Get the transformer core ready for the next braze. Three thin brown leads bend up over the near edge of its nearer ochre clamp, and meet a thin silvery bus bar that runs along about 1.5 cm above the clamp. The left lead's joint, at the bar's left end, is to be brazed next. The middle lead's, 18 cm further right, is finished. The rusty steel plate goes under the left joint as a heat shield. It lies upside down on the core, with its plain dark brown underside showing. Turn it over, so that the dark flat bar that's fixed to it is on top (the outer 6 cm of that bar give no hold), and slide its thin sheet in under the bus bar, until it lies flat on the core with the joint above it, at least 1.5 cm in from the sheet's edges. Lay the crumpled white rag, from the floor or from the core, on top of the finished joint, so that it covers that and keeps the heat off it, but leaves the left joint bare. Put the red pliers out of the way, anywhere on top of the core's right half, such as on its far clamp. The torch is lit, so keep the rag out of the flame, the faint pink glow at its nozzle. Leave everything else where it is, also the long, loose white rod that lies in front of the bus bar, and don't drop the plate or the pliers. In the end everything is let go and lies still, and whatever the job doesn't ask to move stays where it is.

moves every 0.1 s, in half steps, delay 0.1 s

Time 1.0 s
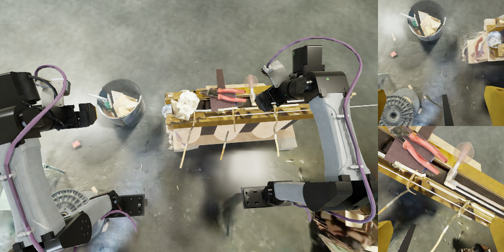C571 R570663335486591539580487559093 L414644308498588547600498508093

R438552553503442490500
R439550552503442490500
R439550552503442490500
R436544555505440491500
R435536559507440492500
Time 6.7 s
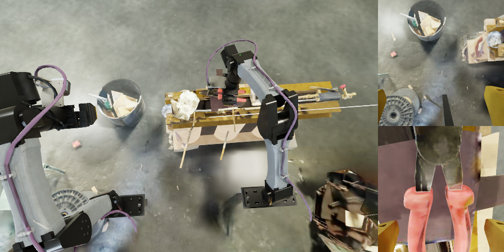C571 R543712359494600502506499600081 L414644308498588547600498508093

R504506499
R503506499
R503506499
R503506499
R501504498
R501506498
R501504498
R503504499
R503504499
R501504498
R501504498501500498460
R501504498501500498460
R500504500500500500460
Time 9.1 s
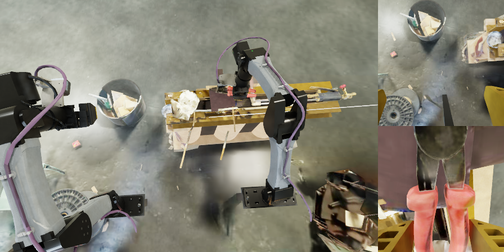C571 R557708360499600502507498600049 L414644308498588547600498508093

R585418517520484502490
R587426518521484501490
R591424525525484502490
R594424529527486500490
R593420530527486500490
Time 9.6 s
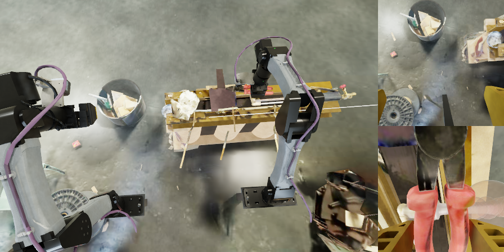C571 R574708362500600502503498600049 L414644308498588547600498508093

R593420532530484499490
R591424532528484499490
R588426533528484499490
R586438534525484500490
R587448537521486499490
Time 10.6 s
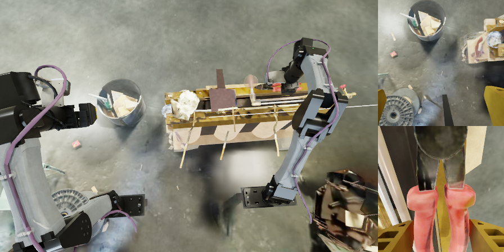C571 R606709367502600509496492600049 L414644308498588547600498508093

R546476521508492501490
R539466517510494501490
R528466511508494501490
R520466511506494500490
R515470513504494499490
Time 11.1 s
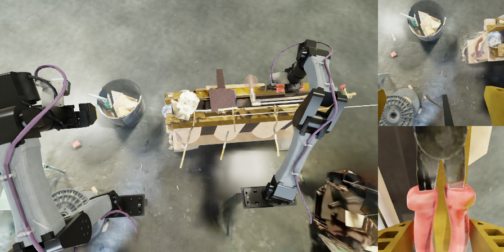C571 R612714369502600507493493600049 L414644308498588547600498508093

R515472511504496501490
R516472507502496501490
R519470506
R519468506503496499490
R520468504
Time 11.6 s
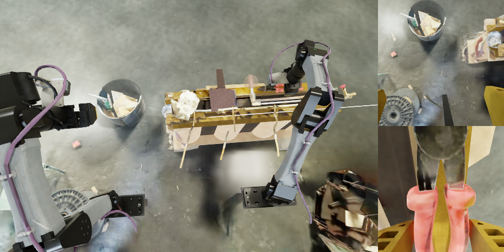C571 R612716370502600505492495600049 L414644308498588547600498508093

R518468504
R518468504
R516468503
R516468503
R514470502
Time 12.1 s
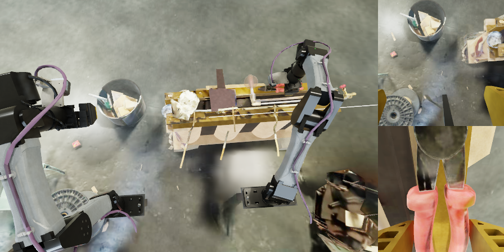C571 R612716370502600505491496600049 L414644308498588547600498508093

R510472503
R503478503
R497482503
R497484503
R497486503
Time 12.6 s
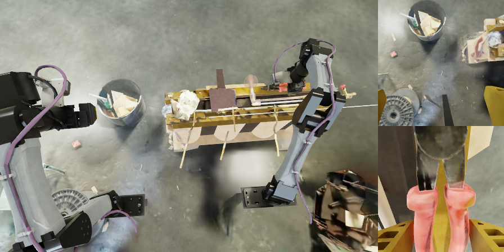C571 R615714370502600505491495599049 L414644308498588547600498508093

R497488503
R497488503
R497488503
R497488503
R499490504
R499490504
R499490504
R499490504
R501490503
R501492503
R499494502
hold
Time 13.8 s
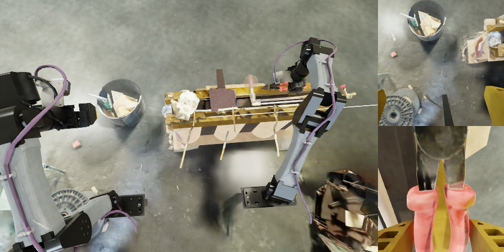C571 R615713370502600506491494599049 L414644308498588547600498508093

hold
hold
hold
R500504500
R500504500
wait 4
R499512502
R499518502497500501490
R499524502
R499528504496500501490
R499534504494500500490
R501540504492500499490
R501544503491500501490
R499550497489500501490
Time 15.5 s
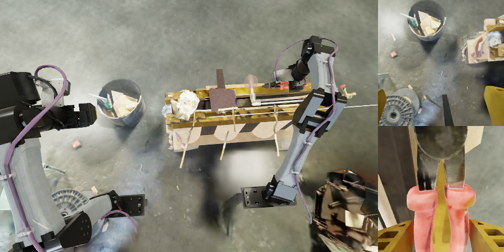C571 R615711372503600509491492599049 L414644308498588547600498508093

R497554489487500502490
R497554489487500502490
R497554489487500502490
R497554489487500502490
R497548489487500502490
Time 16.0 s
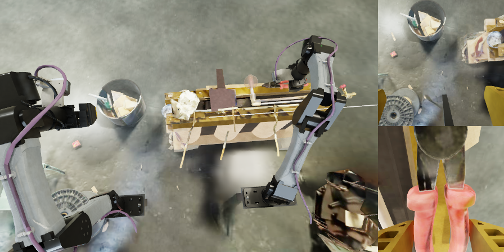C571 R615712372503600508491492599049 L414644308498588547600498508093

R498532493491500501490
R499508497
R499508496
R499508497
R499508496
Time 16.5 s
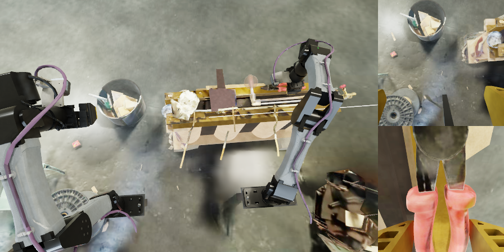C571 R615716371502600505491496599049 L414644308498588547600498508093

R499506497
R499506497
R499506497
R499506497
R499506497
R499506497
R497506497498500499514
R499506497498500499514
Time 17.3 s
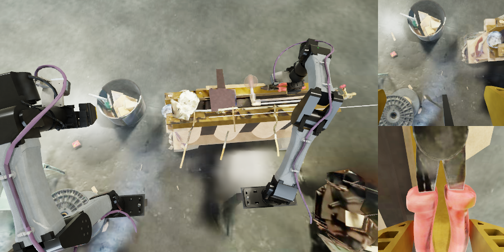C571 R615716371502600504491496600049 L414644308498588547600498508093

R497506497498500499512
hold
R503496499
R505496497
R501460496510502501500
R498424493518502502500
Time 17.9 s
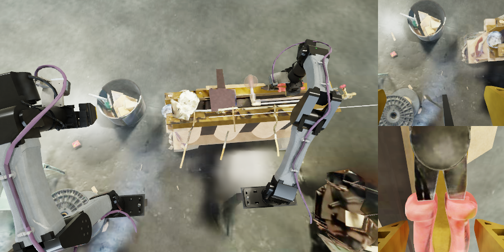C571 R614718371502600503490497599061 L414644308498588547600498508093

R484396491523512506500
R472376497529522507500
R453376497529536514500
R438386497525544519500
R422406500522548522500
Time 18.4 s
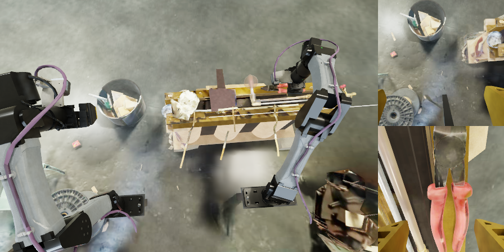C571 R611707366501600508502492600061 L414644308498588547600498508093

R414422499519552525500
R412436499518554527500
R417438504521556526500
R418442513525558525500
R416446519528558524500
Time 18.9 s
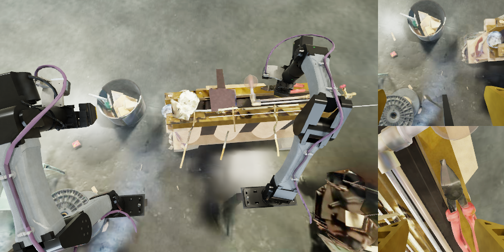C571 R597701362494599511529491595061 L414644308498588547600498508093

R412452524528558524500
R412456530528558524500
R411458534530558525500
R414458533530560525500
R414456533530560525500
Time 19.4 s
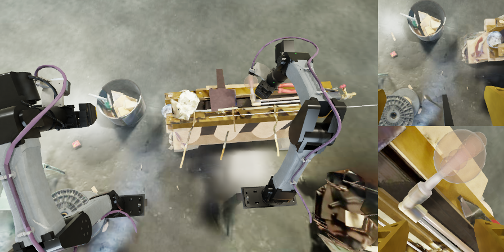C571 R579702361490598518562492578061 L414644308498588547600498508093

R414452537532560525500
R416450538532560525500
R419452536532560525500
R421452537532562523505
R422450538532562523505
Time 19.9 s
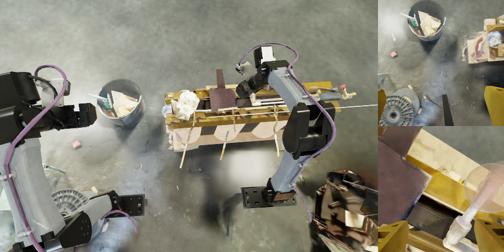C571 R561703361487596527584497554062 L414644308498588547600498508093

R447446540530546518500
R453444539530544518500
R460446539530542516500
R459448535529540516500
R467448531527530513500
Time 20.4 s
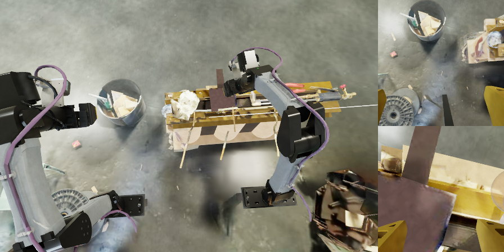C571 R550704362489593534596501529065 L414644308498588547600498508093

R469446532525526513500
R475448532526524511500
R477450530524522510500
R475450530524518510500
R476452528524516510500
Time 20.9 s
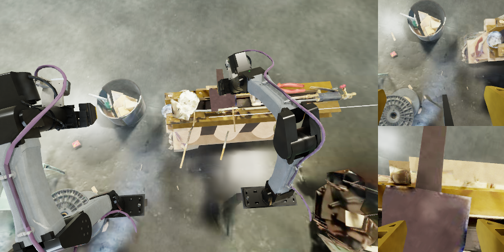C571 R544704362491592538599503516065 L414644308498588547600498508093

R478454529522516509500
R478456529522516509500
R481458527522514509500
R486456529521510507500
R491458529521508507500
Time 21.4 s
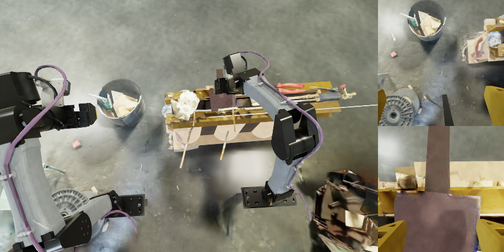C571 R540703362492591541600505508065 L414644308498588547600498508093

R493458527519504506500
R493460527519504506500
R493460527520502504500
R493460527520502504500
R494462523518502504500
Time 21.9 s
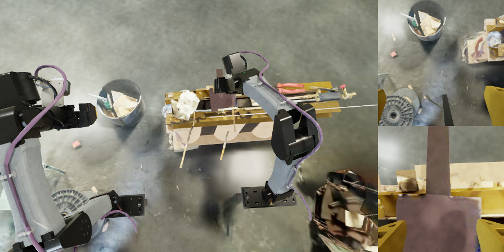C571 R540703363492590542600506506065 L414644308498588547600498508093

R494466517513500504500
R497470510510500503500
R498480506506500502500
R499492502
hold
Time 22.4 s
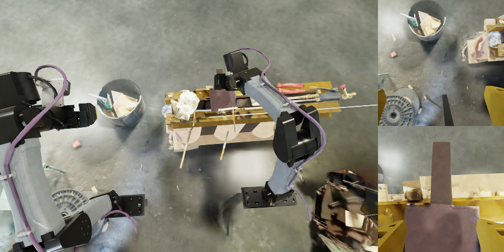C571 R539698366491587549600507506065 L414644308498588547600498508093

R501504498
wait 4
R501504498
hold
hold
hold
R499528515
R496552532499500502500
R496560537
R496576545
R493572546
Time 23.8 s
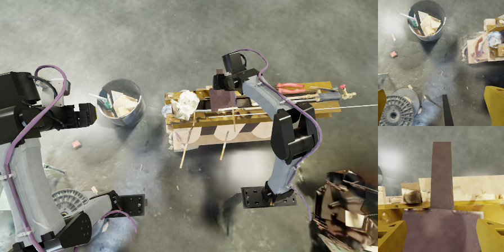C571 R539703368491587548600507506066 L414644308498588547600498508093

R491560552
R493546548505498504500
R496538543505498504500
R498534537
R499534535
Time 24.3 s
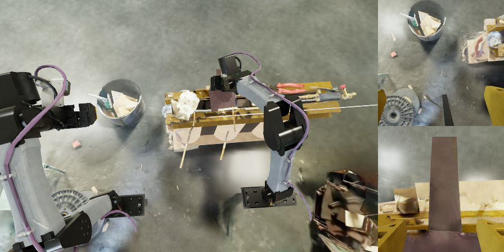C571 R537712373491587548600507506066 L414644308498588547600498508093

R502534532
R503534530
R503532528
R503532528
R504534527
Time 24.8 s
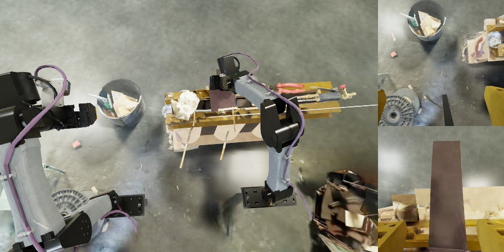C571 R536715375491587549600507506066 L414644308498588547600498508093

R505530523
R504526520
R505522518
R505520518
R505522516
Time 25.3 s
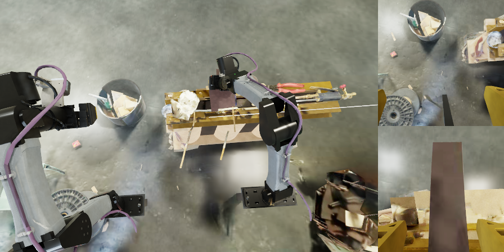C571 R536717376491586550600507505066 L414644308498588547600498508093

R505522516
R504520512
R503512505
hold
R495496503
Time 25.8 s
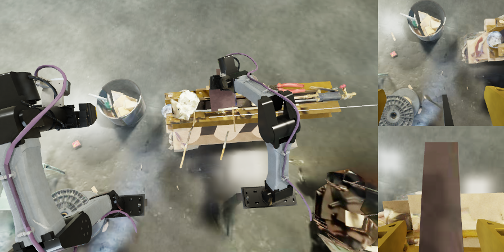C571 R537720378491587549600507506066 L414644308498588547600498508093

R497498501
hold
hold
hold
R501500498500500500460
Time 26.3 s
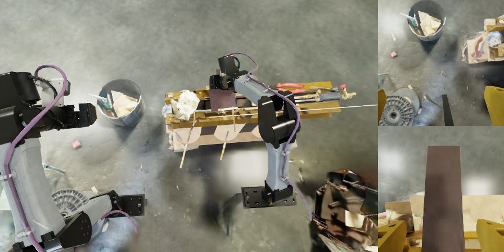C571 R537719379490586550600508506066 L414644308498588547600498508093

R501500498500500500460
R501500498500500500460
R501500498500500500462
R501502498500500500462
R501502498500500500462
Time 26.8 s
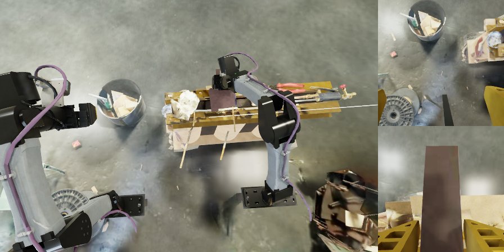C571 R537719379490586550599508507039 L414644308498588547600498508093

R499500515
R498498531
R496496545 L522508511502500488500
R499494548 L545516523502500475500
R504470533 L563524531504498463496
R506446521 L575528539505500458500
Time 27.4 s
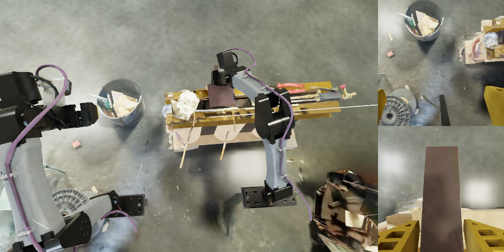C571 R536720386490586551599508507039 L417645309502588547599494508093

R503418505497500503490 L578528544507498454495
R498396499498500506490 L579524547507496454500
R500416494 L559512538507498465500
R492402485498502518490 L557510538507498465500
R483382480500502532490 L558512540507498465500
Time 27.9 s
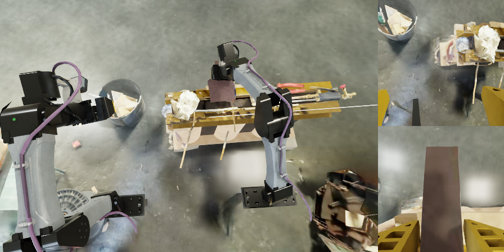C571 R535714387489588547599509507039 L429650315521585548596472509088

R484376484504504533490 L554516534506498468500
R472352482509504543490 L562516537505500464495
R461346479510506552490 L567514541507498460495
R458364474509506558490 L576516544508500456495
R459388476509506562490 L582516546509500453500
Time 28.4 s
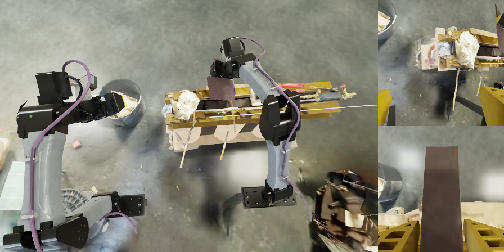C571 R532703383473585545596527506039 L438655320535579550588455510083

R463406486509508564490 L581514548509498453500
R463410492510508564490 L581508550512498451500
R459402497514508568490 L582504550512498451500
R454388498519506569490 L580502551514498450500
R450376498521506570490 L582502552514500450494
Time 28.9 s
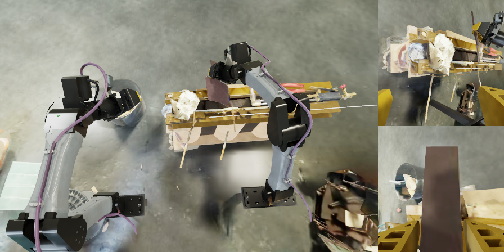C571 R528701378451576543584555498039 L452661326552567552574434511081

R447368502523506571490 L580502551512500449494
R447366502525506571490 L581500554512500449494
R449368500525506571490 L582498552514500452500
R450370498523504571490 L580498551514500450500
R449366496524502573490 L579494549516500451500
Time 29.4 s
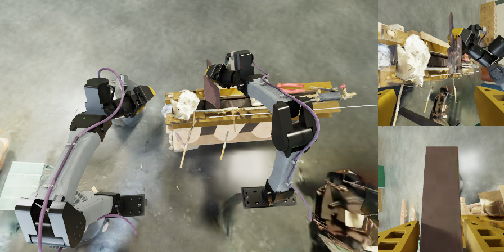C571 R521697376433556549561579493039 L466667333567550555554416511073

R447360495526502574490 L577492548516500451500
R448358491527502572490 L577488546516500451500
R451356490528500568490 L574484543517500453493
R451362488528498564490 L563480538518500458493
R456374488526496557490 L553476532519500462500
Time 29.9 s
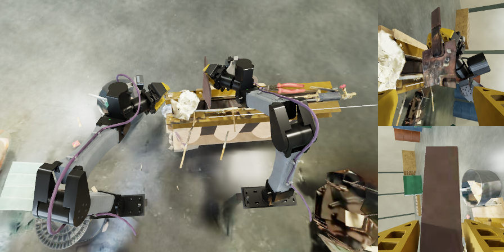C571 R517692375424533556533594491039 L478673340575533557533406511070

R466396489522496543490 L532472523518498472500
R473416487518496535490 L528476518514498477500
R477436486513496530490 L523480514513498481500
R478450484512498527490 L525490514510498482500
R478456484511498525490 L522498511507498484500
